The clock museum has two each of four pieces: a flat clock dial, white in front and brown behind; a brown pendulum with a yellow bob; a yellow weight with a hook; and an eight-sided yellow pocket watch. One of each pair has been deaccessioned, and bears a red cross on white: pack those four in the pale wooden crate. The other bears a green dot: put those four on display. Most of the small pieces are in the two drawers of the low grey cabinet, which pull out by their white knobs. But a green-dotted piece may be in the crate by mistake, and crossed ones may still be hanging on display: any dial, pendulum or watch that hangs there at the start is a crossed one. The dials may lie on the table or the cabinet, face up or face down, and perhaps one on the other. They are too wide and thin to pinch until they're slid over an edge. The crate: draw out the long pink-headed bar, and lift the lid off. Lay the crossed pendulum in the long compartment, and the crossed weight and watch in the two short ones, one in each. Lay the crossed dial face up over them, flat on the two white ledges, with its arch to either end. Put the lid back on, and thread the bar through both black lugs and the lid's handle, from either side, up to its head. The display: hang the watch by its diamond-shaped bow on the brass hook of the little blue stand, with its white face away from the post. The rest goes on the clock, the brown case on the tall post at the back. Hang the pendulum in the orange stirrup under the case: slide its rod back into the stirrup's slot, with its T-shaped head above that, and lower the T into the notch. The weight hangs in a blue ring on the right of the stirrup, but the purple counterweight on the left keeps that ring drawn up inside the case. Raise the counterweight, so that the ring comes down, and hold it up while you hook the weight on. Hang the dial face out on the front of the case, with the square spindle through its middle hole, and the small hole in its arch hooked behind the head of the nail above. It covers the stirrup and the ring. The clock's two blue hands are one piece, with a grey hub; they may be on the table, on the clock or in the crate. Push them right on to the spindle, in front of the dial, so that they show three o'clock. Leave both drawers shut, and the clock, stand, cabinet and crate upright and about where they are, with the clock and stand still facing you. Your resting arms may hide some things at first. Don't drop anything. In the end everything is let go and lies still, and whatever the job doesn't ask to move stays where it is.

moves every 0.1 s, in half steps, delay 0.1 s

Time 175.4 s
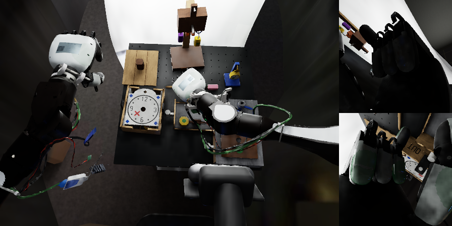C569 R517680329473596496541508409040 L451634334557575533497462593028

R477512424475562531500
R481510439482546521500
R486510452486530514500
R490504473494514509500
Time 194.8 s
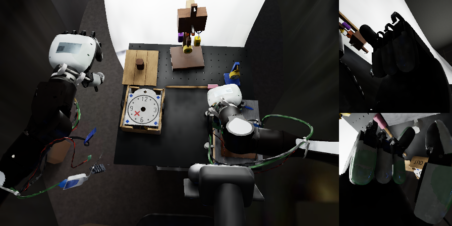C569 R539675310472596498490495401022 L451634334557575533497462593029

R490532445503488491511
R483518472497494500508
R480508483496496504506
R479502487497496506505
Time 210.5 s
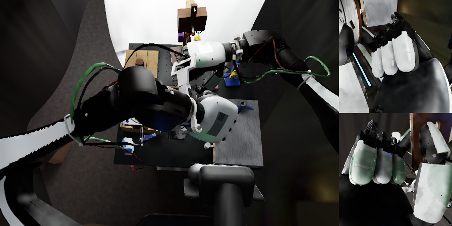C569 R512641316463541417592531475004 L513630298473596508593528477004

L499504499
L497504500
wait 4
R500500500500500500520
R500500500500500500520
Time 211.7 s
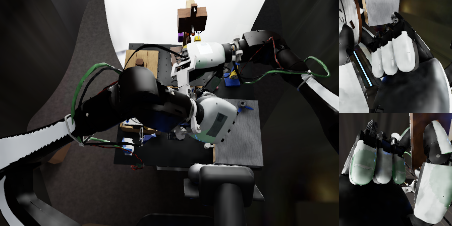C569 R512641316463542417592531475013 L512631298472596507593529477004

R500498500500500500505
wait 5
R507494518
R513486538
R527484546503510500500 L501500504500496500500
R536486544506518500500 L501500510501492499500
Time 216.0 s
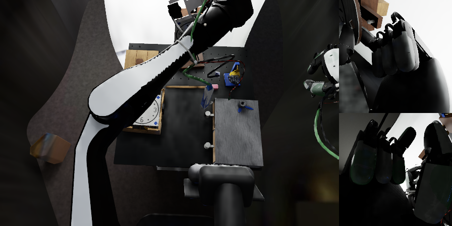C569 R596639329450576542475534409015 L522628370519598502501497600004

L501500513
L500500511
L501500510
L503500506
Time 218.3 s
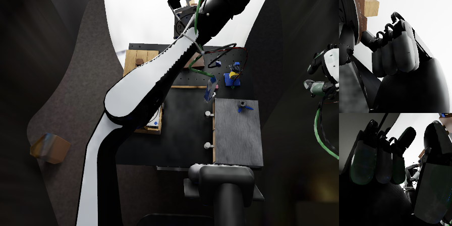C569 R596639329450576543474534410015 L521627377520598502501498600004

R428576496476504496509 L499504501
R405590496473502499509 L499504501
R392598495472502497511 L499504501500500500521
R390602495469502497510 L499502501500500500521
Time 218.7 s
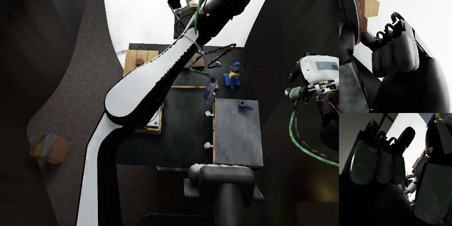C569 R586652329454581535468521408019 L521628377519598502502498600004

R390600495470502499511 L499502501500500500514
R391596496472502500510 L497502500499500499510
R411576496479500499509 L497502500499500499507
R428556496484498499508 L500502500500500500506
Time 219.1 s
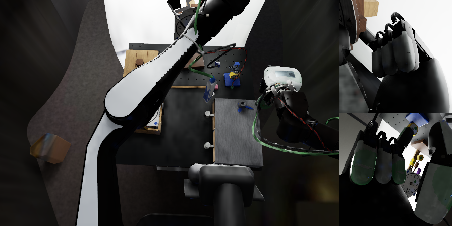C569 R570669328455587522463505407026 L521628378519598502502497600014

R455530497492496500506 L501480499500500500505
R480514500497498500505 L501458499500500500505
R496504501500500500505 L491448494501500496505
L486440489506500494505
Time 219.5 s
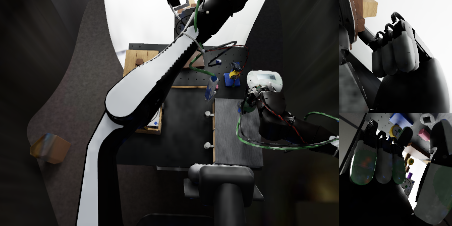C569 R563674327455588517465500406029 L521625377519598501502498600015

L464456476507500493500
L440474469507500490500
L416484460508500489500
L395484455510498487500
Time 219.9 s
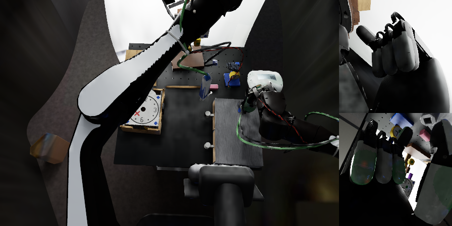C569 R563674327455588517464500407029 L517618372524597505504493600015

L379488446513498484500
L371492440514498483500
L360506432514498480500
L350516427515496479500
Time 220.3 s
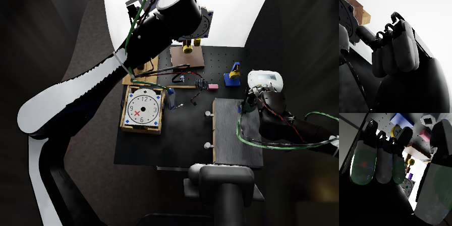C569 R563674327455588517464500407029 L500616362533593513505484599015

L347530425515496479500
L347540422514496477500
L348554418515496476500
L347564416515494476500
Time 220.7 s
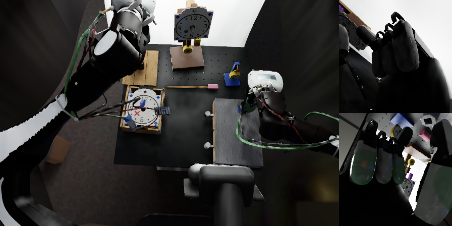C569 R563674327455588517464500407030 L480619350545587522503474597015

L351574415515496479500
L351582412514496480500
L374568426508494486500
L396558437501496496500
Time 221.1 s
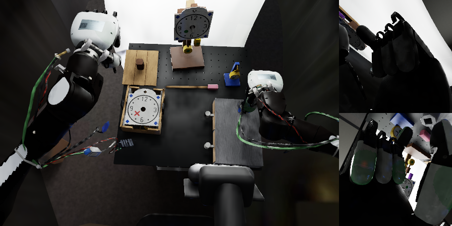C569 R563674327455588517464500407030 L462628340558576531499463593015

L430536459497494503500
L467516482497496506500
L494504492
L503500497
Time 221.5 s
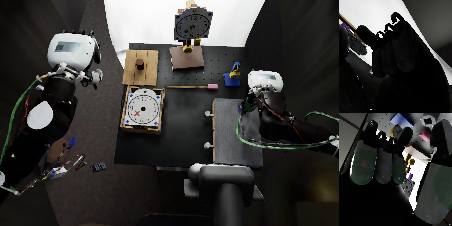C569 R563674327455588517464500407030 L450634334557575533496463593015

hold
hold
hold
R497512500
R497522500
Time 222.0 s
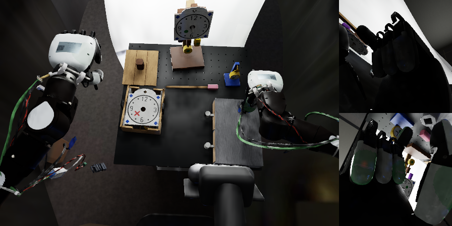C569 R563674327455588517464500407030 L451634334557576533496463593015

R497518497
R494518497
R494516500
R494518500
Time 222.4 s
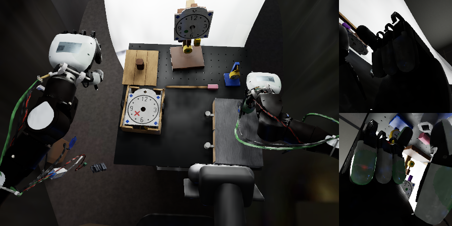C569 R563677327455588518463500407030 L451634334557576533497463593015

R494518500
R494516500
R494516500
R494516500
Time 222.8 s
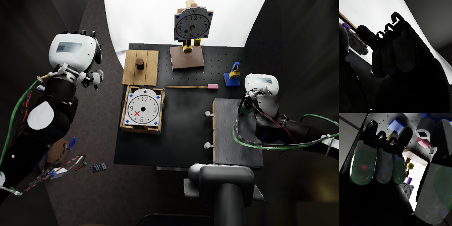C569 R563680328455588518463500407030 L451634334557576533497463593015

R496510499500500500468
R496506499499500499468
R497504497499498499482
R497502497499498501484
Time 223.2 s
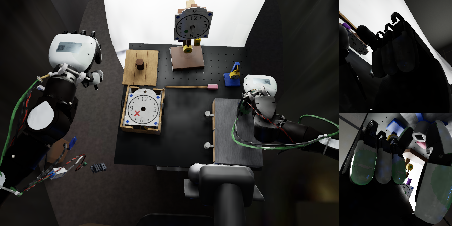C569 R562681328456588518463501407020 L451634334557576533497463593015

R497502497499500501484
R497502497500500500484
hold
hold
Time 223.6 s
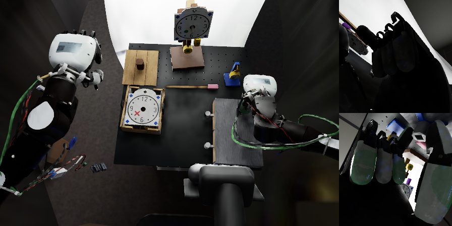C569 R562681328456588518463501407020 L451634334557576533497463593015

hold
hold
R500482500
R500462500
R487446510513486496490
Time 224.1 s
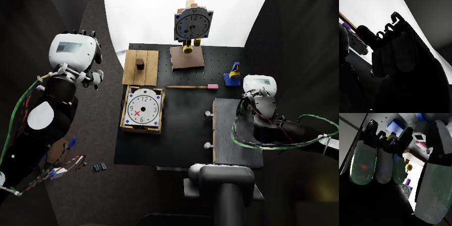C569 R562681327456588516464499407020 L451634334557576533497463593015

R479436527530474490490
R466444534542456483490
R455454537549444476490
R452464534551438469490
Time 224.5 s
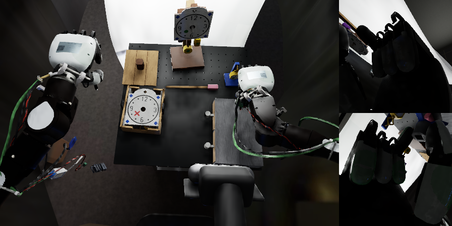C569 R556670333459587527486523404020 L451634334557576533497463593015

R454470533549440467490
R454472536548440463490
R455472540548442460490
R455470543546446456490
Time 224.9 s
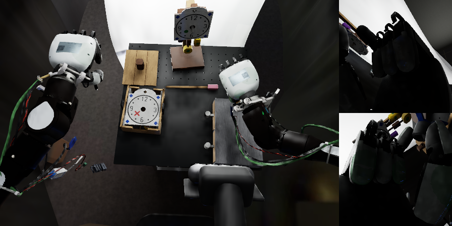C569 R545662340464584541534553422020 L451634334557576533497463593015

R454468544549448453490
R452466546549450450490
R451466547549454447490
R449462548551460446490
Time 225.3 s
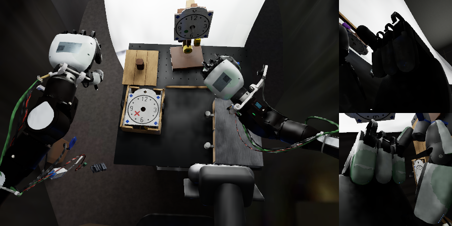C569 R536657347473579556575554461020 L451634334557576533497463593015

R447456551553462443490
R442454550553466443490
R441452551555472442490
R445456556549478450490
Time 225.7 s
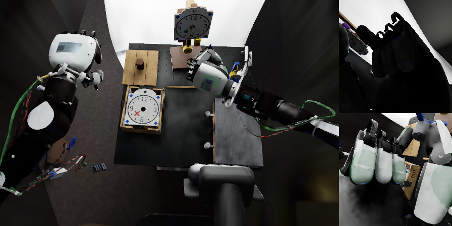C569 R526651355485564576597525498020 L451634334557576533497463593015

R449460557541484459490
R465472550525492477490
R478478540513496493490
R486488523
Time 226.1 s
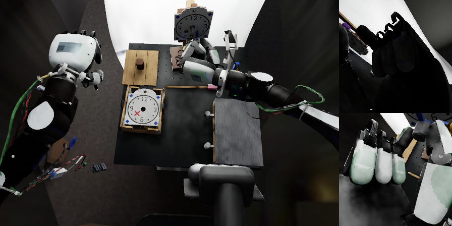C569 R520646364492549587600500509020 L451634334557576533497463593015

R492490509
R494490503
R497490500
R499490501
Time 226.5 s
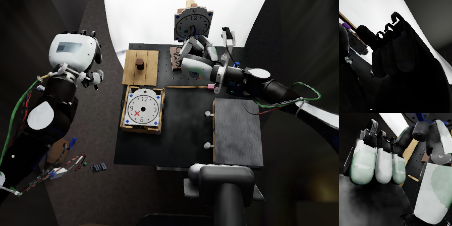C569 R519646366491548587600500510020 L451634334557576533497463593015

R499490501
R500492503
R501496501
hold
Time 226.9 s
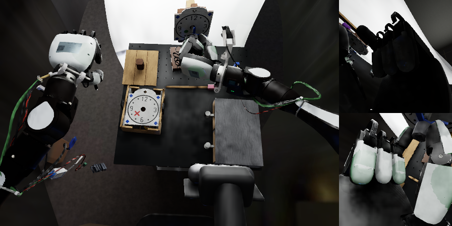C569 R518645366491548587599500510020 L451634334557576533497463593016

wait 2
R500500506
R500500508499502499490
R500500514
R496500516
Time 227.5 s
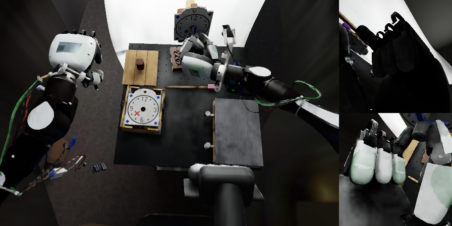C569 R519645367492548587600500510020 L451634334557576533497463593016

R496500513
R494500511
R497500514
R499502513
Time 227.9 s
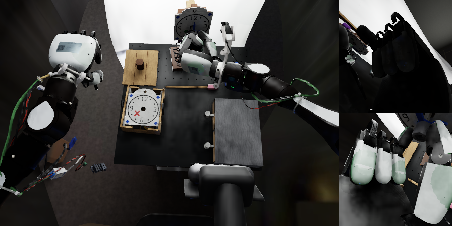C569 R518645369491548587599500510020 L451634334557576533497463593016

R499502513
R497502514
R499502513
R497502514
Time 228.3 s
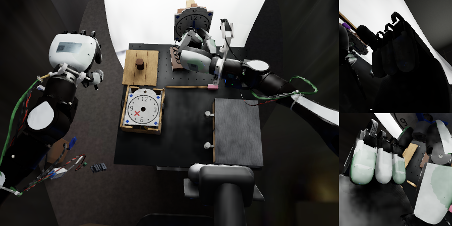C569 R518645372491548587600500510020 L451634334557576533497463593016

R499502516
R499502513
R499502510
R499502507
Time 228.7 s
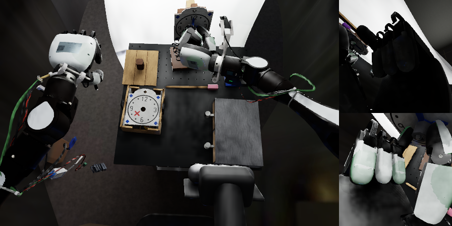C569 R518645374491548587599500510020 L451634334557576533497463593016

R500500500
R500500500
R501500499
hold
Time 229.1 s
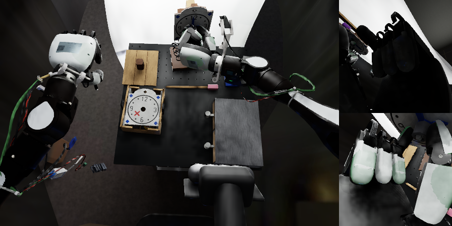C569 R518645374491548587599500510020 L451634334557576533497463593016

hold
hold
hold
R500500500500498500518 L511526520494500503506
R500500500500498500518 L521550541487502507506
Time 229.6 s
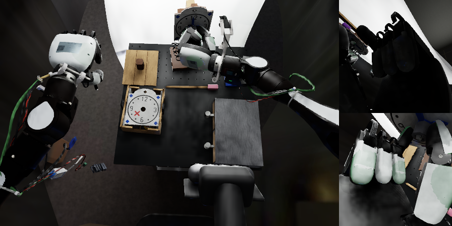C569 R517645374492548587600500510020 L451634334557575533496463593016

R500500500500500500514 L533582563479504516510
R500500500500500500509 L544594580479506516509
R500500500500500500507 L556602586476508516512
R500500500500500500505 L561604586476508516510
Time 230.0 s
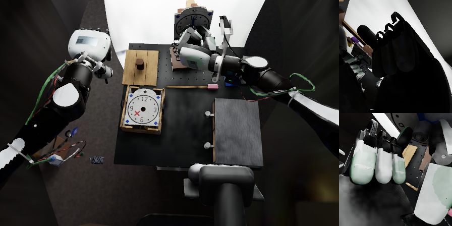C569 R517645374491548587599500510027 L454648345551583523499474596020

R501490482500500500505 L566602587477508514512
R504480465 L566604587477508514510
R525472449494506511500 L566600584479508513512
R548468446489516523500 L564596580480506511510
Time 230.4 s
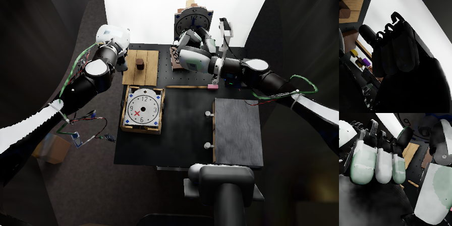C569 R517643370491549587599501510028 L461666361543590509503489599028

R579474451478528534500 L556572560486506509509
R600482456471534541500 L547552544490504504508
R610488454468538547500 L533528521494504503507
R613488454465540550500 L514514508499502501506
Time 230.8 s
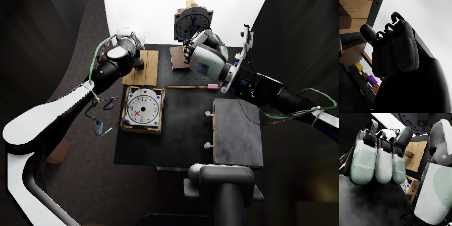C569 R528636361491558581596526492028 L469677371538592499507498600033

R617492450462542555500 L504506501500500500505
R623488447464544557500 L496504501499498501505
R627490445462546558500 L496502501499498501505
R630490445464548560500 L496502501
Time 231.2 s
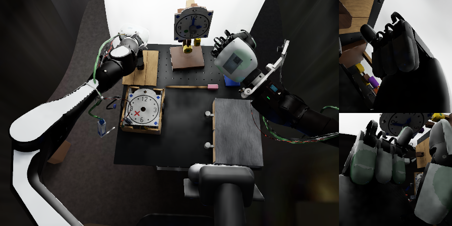C569 R547636351486574566573552457028 L470678372538593498507499600034

R631492447464550560500
R631492447465550558500
R631496447466550560500
R631500447466550560500
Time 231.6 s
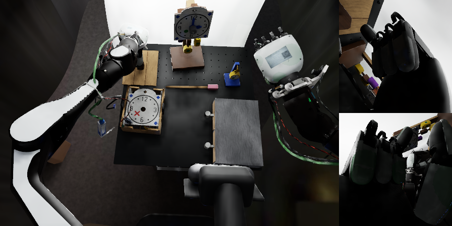C569 R568637341471581550531558424028 L470678372538593499507499600034

R628504447466548557500
R624504448468548555500
R595500461476538544500
R565496474486526534500
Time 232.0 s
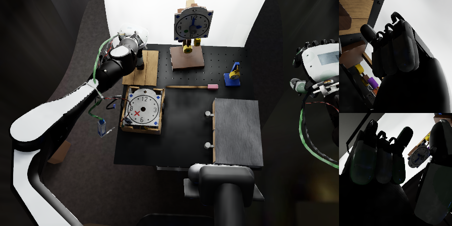C569 R589639332456580541487540409028 L470678372538593499507499600034

R534496488496512518500
R514496497500504508500
R504498499
hold
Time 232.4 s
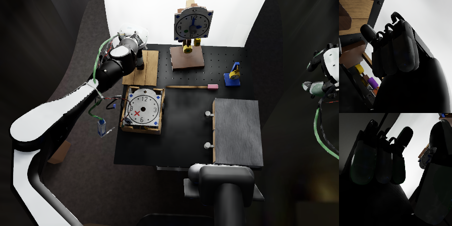C569 R596639330451576542475534409028 L470678372538593499507499600034

hold
hold
hold
L501510499
L501520499501498501500
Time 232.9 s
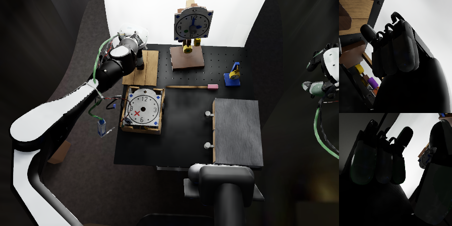C569 R596639330450576542476534409028 L470679372538593499506499600034

L503518497
L504518496
L506516497
L504518499500500503500
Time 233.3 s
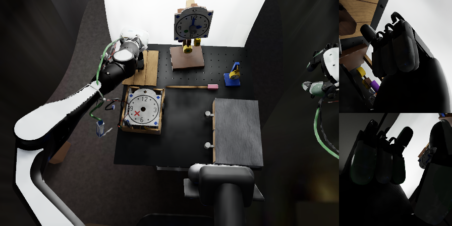C569 R595639330450576542475534409028 L470682372537593500505498600034

L504518499
L504514499
L504514499
L501514499501498501500
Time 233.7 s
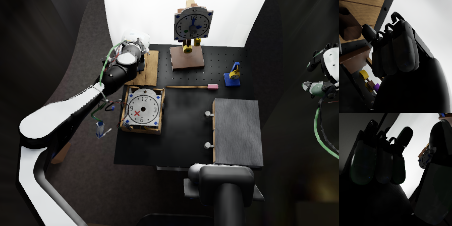C569 R595639330450576542475534409028 L471685371536593500505498600034

L501510499
L503506497499500501464
L504502499500502500464
L503500500500502500479
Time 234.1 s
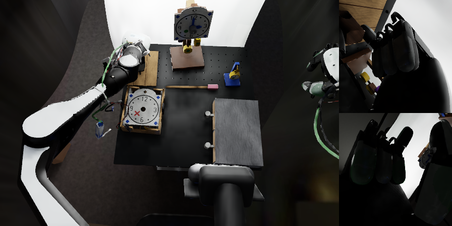C569 R595639330450576542475534409028 L471686371535594501504498600025

L501500499500500500479
L503500500500500500479
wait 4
L503482500
L501464499
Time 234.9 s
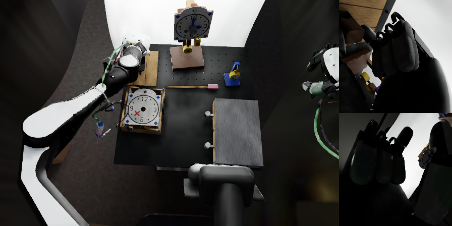C569 R595639330450576542475534409028 L471686371535594500505498600025

L503434494
L501408490
L501388473504500496490
L501378456
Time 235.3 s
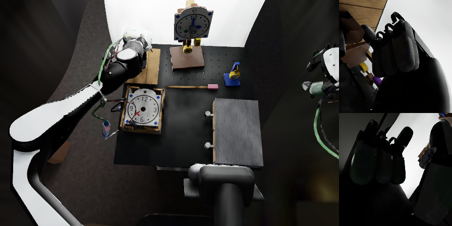C569 R595639330450576542475534409028 L473676368534594498507500600025

L502386435501502496490
L502400418
L499438415
L497470418503500497490
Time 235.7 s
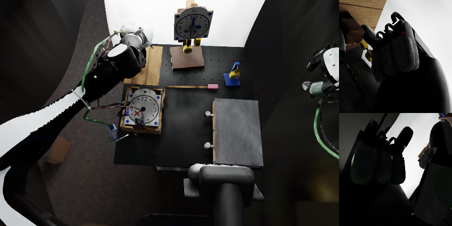C569 R595639330450576542475534409028 L475657355535594497509500600025

L494488418
L493490445
L493500448501502499490
L495508439
